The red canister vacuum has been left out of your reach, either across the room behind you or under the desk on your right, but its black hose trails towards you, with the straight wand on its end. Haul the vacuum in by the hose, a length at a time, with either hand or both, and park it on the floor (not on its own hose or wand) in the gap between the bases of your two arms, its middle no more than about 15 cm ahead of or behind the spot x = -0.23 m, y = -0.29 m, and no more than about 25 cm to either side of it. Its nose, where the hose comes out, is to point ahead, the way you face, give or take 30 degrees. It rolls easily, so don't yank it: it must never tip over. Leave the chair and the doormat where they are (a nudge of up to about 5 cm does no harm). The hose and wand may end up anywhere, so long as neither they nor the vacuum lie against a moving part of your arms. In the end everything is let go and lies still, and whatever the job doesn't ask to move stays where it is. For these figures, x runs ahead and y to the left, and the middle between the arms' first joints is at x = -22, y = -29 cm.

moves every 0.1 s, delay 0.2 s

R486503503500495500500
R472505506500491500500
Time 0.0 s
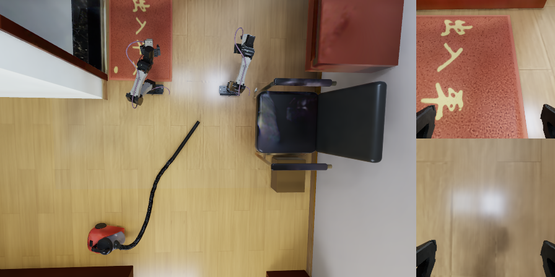C595 R586900395499589545600501500090 L414900397500557582600501499090

R446510509500483500500
R429513510501478500500
R419515506501476500500
R419514502502477500500
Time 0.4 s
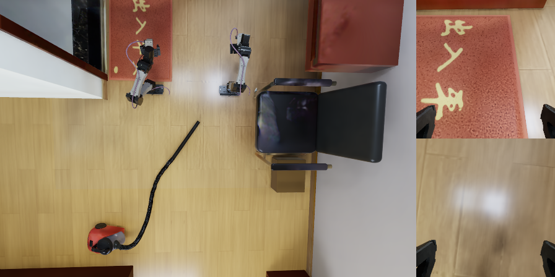C595 R571904397491590543598501519090 L414900397500557582600501499090

R421514495502478500500
R421515491502479501500
R423516483502479501495
R423516479502479501495
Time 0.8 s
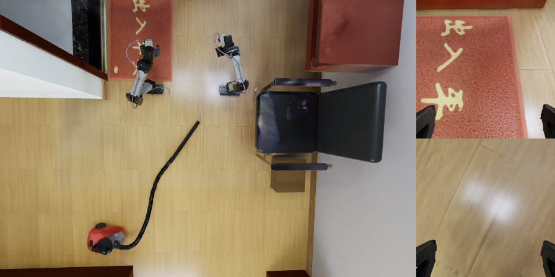C595 R542909393478590537587501549090 L414900397500557582600501499090

R426516472502478501500
R427515467502478501500
R431516460502478501500
R433516455502478502500
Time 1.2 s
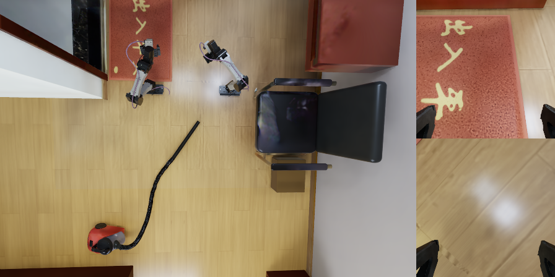C595 R517915382468590529569501572086 L414900397500557582600501499090

R437517450502479502500
R440517446502479502500
R444517441502479502500
R448517438502478502500
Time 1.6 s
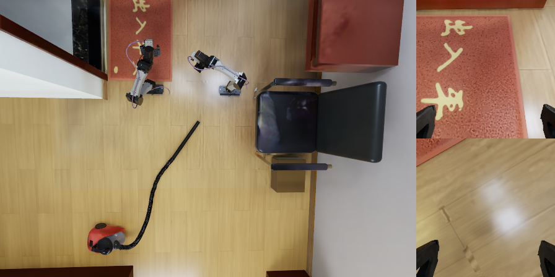C595 R496920364461590519545500589086 L414900397500557582600501499090

R454517434501478502500
R457517432501478502500
R463518428501478502495
R466518425501478502495
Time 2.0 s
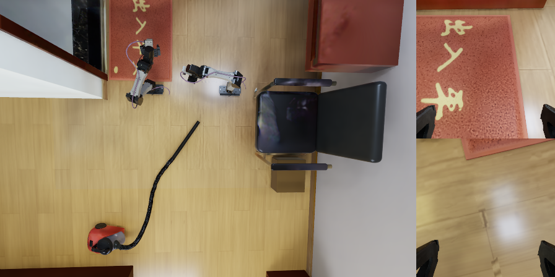C595 R483925344457590510522500598086 L414900397500557582600501499090

R471517423500478503500
R474516422500478504500
R477514420500477505500
R479513418499477506500
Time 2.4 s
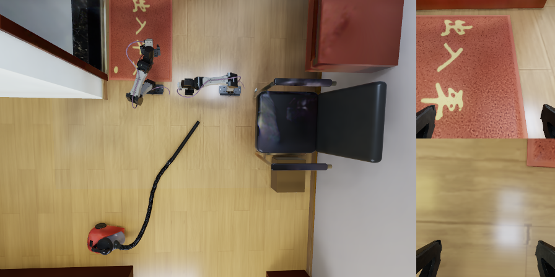C595 R474934315457590497492500600081 L414900397500557582600501499090

R483511415499476506500
R485509414498476507500
R490508412497476508500
R493509411496476508500
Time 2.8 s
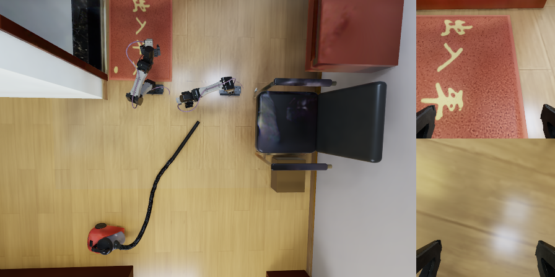C595 R471940292459590488470499595081 L414900397500557582600501499090

R499510411496475507500
R502510410495475507500
R505509415495476506500
R508508420494478506500
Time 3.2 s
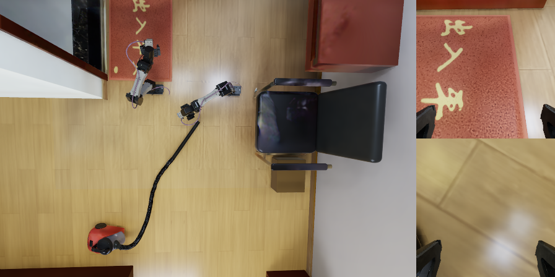C595 R472946265460588476447499585081 L414900397500557582600501499090

R508506430494480505500
R509505438495482505500
R508503447495485504500
R507502453495486504500
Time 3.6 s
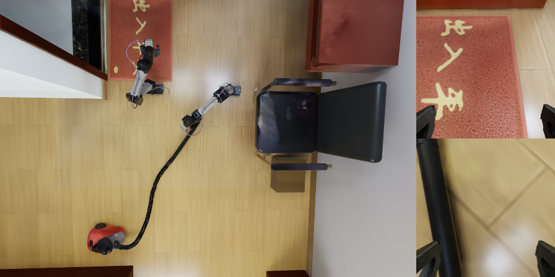C595 R477952240465586464428500570081 L414900397500557582600501499090

R506501463496489503500
R504500469496491503500
R501498479497494502500
R499497484497495502500
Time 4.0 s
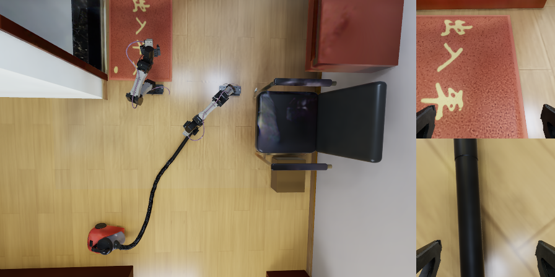C595 R480954230467585459422499562081 L414900397500557582600501499090

R498497488497496502500
R498497490498497502500
R498498490498497501500
R499498491498497501500
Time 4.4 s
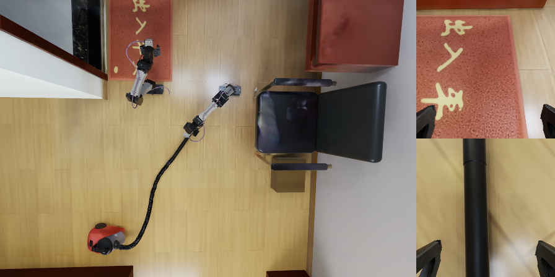C595 R481954228467584458420499560081 L414900397500557582600501499090

R499498492498498501500
R501499494
R500499496
R500500498
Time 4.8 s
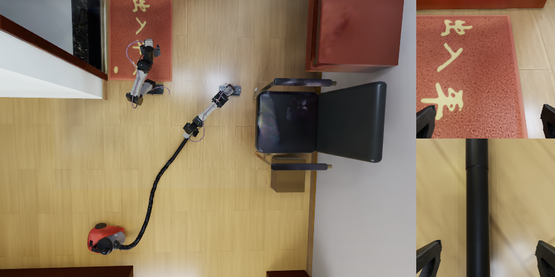C595 R480953226467584456419499559081 L414900397500557582600501499090

hold
hold
hold
R499506496500499500491
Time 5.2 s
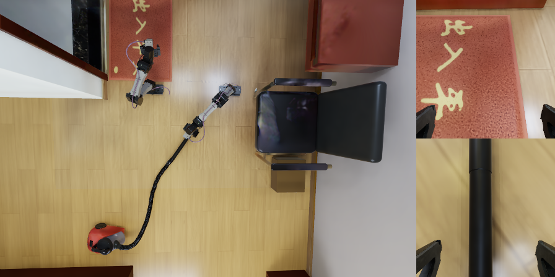C595 R480953225467583455419499558081 L414900397500557582600501499090

R498513492500498500491
R496525484500496500491
R495534478500495500495
R493535476500496500500
R492532478
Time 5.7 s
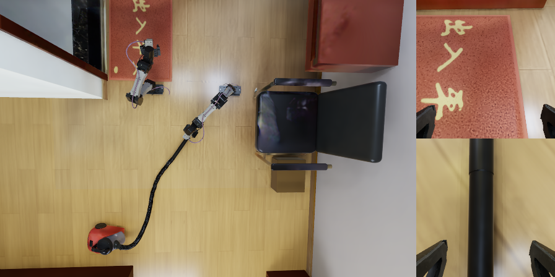C595 R479960222469583455417500556068 L414900397500557582600501499090

R491523482
R490517485
R491511488
R493509491
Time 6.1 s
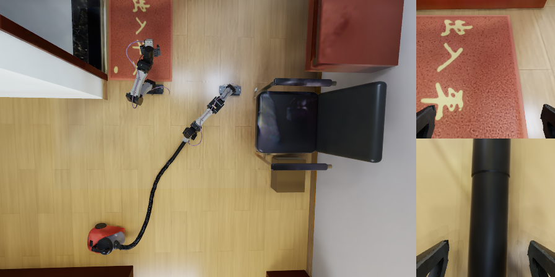C595 R477970216470584455416500555068 L414900397500557582600501499090

R497505495500500500460
R499503498500500500460
R500501499500500500460
R501501500500501500467
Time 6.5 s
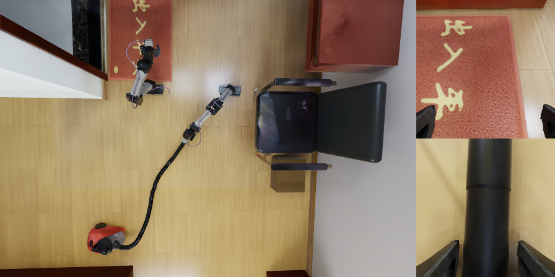C595 R475973213470583454416500554034 L414900397500557582600501499090

R501501500500501500467
R501501500500501500467
hold
hold
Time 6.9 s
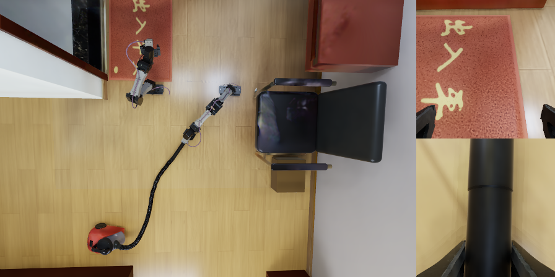C595 R475973213469583454416500554034 L414900397500557582600501499090

hold
hold
hold
R500501501
R500502502
R500501502
R500501501
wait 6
R502497505
R504493508
R509486515
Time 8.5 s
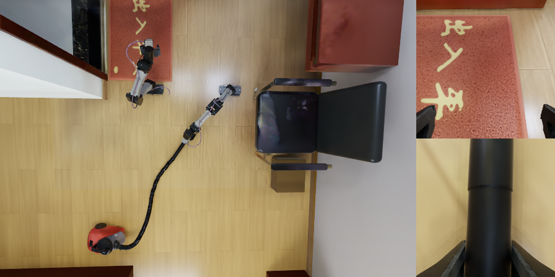C595 R475973213469583453416499554034 L414900397500557582600501499090

R513478522
R518469532
R520460538
R525456545501497499490
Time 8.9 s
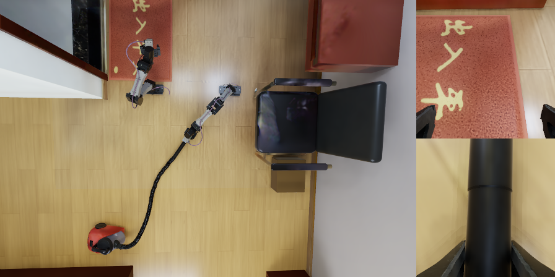C595 R479972217469583453416500555034 L414900397500557582600501499090

R526454551501496500490
R530456556501491501490
R535458558502486501490
R538462557502481501490
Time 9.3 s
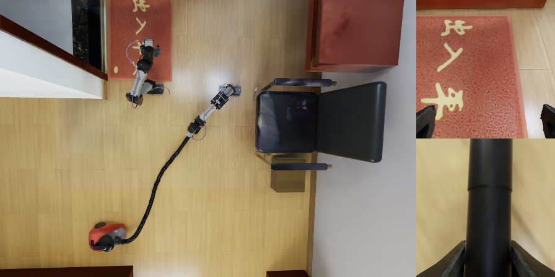C595 R489964233472585456416501555034 L414900397500557582600501499090

R539464555502477501490
R537468557503476501490
R537472561503475501490
R533476569503475501490
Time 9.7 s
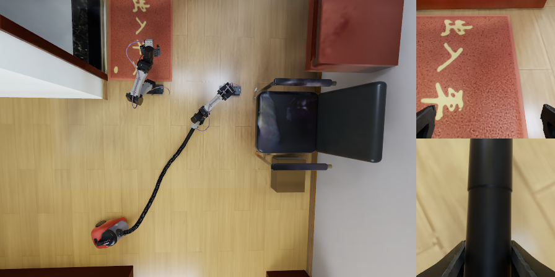C595 R498958250477587456411500546034 L414900397500557582600501499090

R532480575503475499490
R529484579504476498490
R531487579504475498490
R534490579504475497490
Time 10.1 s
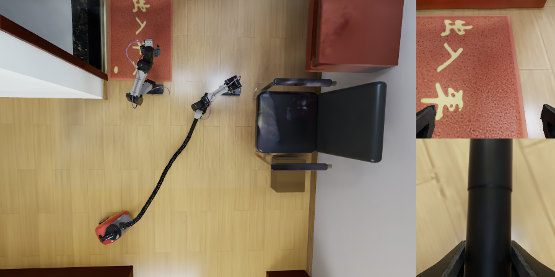C595 R502952274481588457406496535034 L414900397500557582600501499090

R537490578503476496490
R539491577502478496490
R540490576501479496490
R540489574501484497490
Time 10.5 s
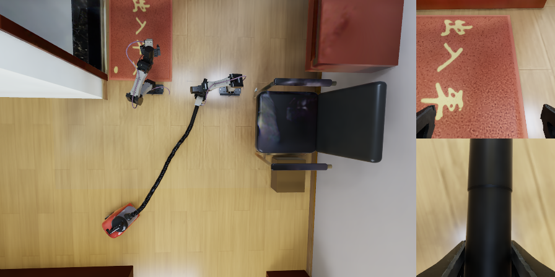C595 R504951302484591461404494527034 L414900397500557582600501499090

R538487572501489499490
R536487569501497500490
R535489568501504500490
R534490565501510500490
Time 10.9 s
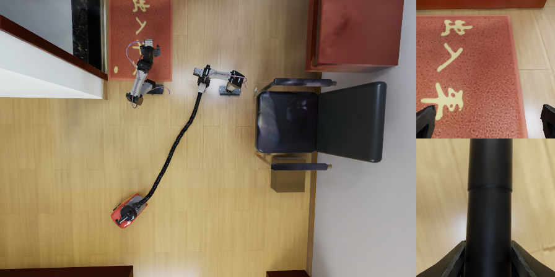C595 R511951330484592464404494527034 L414900397500557582600501499090

R532490564502514501490
R533490561502516501490
R533489560502518502490
R536490556501519502490
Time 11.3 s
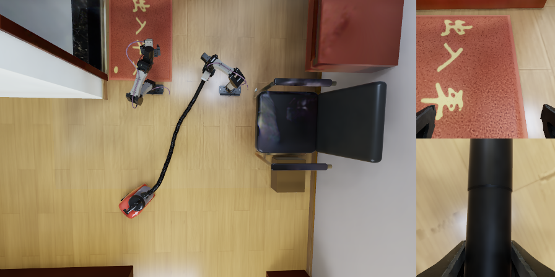C595 R520950354476592471411491545034 L414900397500557582600501499090

R539490554502521502490
R542489551502522503490
R542488549503523503490
R543488549504523504490 L513500497497501499500
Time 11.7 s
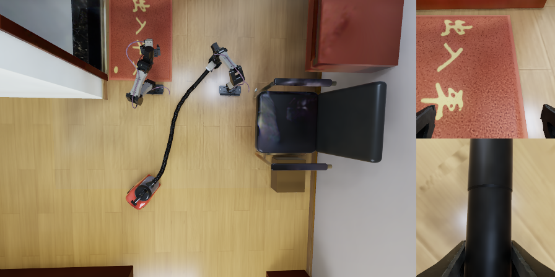C595 R532951373468592480426488566034 L414900397500557582600501499090

R543488549504524504490 L527501494494502498500
R545488549505524504490 L549499484489504495500
R545487550506523504490 L560498478485502494500
R547487551506523504490 L562499466482501493500
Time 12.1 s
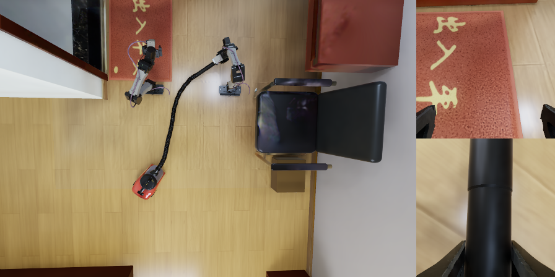C595 R547951386463592490446487583034 L420901395505561579600500494090

R549487551506522504490 L557501459480499494500
R552489550506522504490 L549504449479498495500
R553489548507522504490 L545503445479498495500
R553490545507520505490 L540505439479499497500
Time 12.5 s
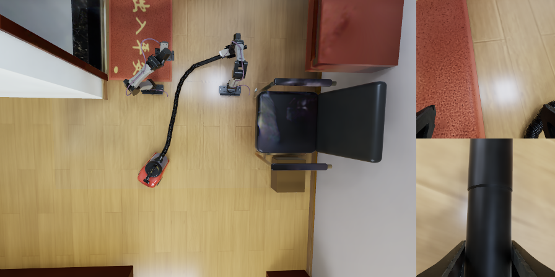C595 R565952400461592502469485594034 L448901383520575563598490481090

R552490543507519505490 L537505434478500497500
R550490541506517505490 L532505428477502497495
R548490538506515505490 L527505425477502498495
R544490534506514504490 L519506421477504499500
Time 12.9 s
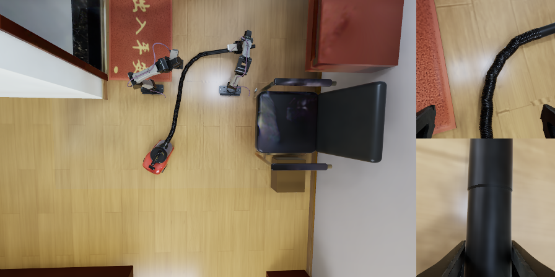C595 R580953410461591511486482597034 L463901366526584548596483477089

R542491530505513505490 L515505419477504500500
R538492527504512505490 L507505417477505500500
R537492525504511505490 L502504416477506500500
R533493521503510505490 L495504422478506501500
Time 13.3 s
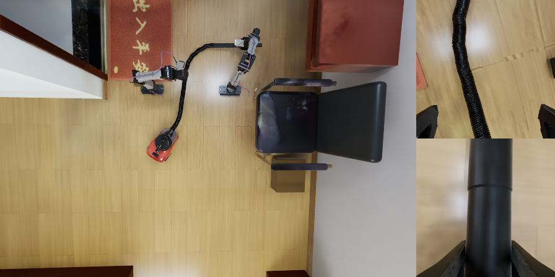C595 R594955420461590519498478598034 L473901341534591526592474471086

R531493518503509505490 L491503427480505502500
R528493515502508505490 L487502438482504502500
R526493513501508506490 L486501444484504502500
R523492511501507506490 L486501455486503501500
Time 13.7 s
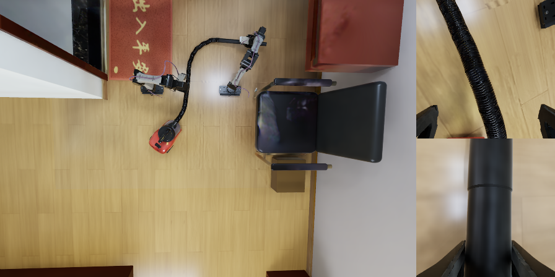C595 R605957427462589525506475597034 L473902315536593503588467466086

R520492509501507505490 L485501462488502501500
R517492507501506505490 L486500472491501501495
R515491506501505505490 L489500478493500501495
R513491505501504505490 L492500488495499501500
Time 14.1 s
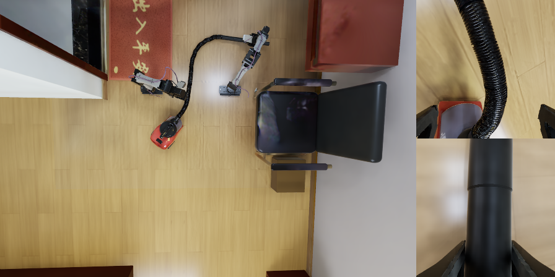C595 R611958430462588528511475596034 L469903301535593489586463465085

R511490504501504504490 L494501494497499501500
R509489503502503504490 L496501498
R507488502502503503490 L496501499
R506488502502503503490 L496501499
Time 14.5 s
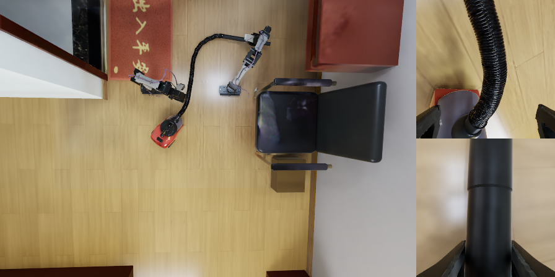C595 R614959432461588528513475596034 L468902297535592485586462466081

R506488502502503503490 L495501500
R506488502502503503490 L496500500
R506488502502503503490 L497501500
R505490502501503503490 L498501500
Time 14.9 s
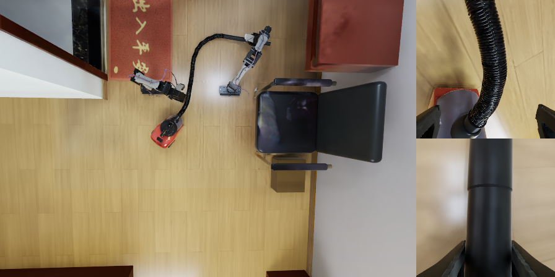C595 R614959432461588528513475596034 L467902296535592484586461467081

R501493501501502503490 L498502500
R498496501500501503490
R496499500
R497499500
